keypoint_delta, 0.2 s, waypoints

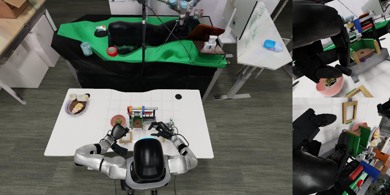R 24 1014 415, -88 38 -27, -39 -31 87, 28, tips -9 70 128, 0 108 126, -44 50 62. L -158 998 399, 6 94 34, -83 24 -50, 11, tips -14 -78 124, -12 -99 123, -52 -47 58. Camera 1138, -1 82 57, 100 1 0

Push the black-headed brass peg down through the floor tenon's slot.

R510509488475463521491464518t500500500i500500500 L524486490530482540511482525i500500500
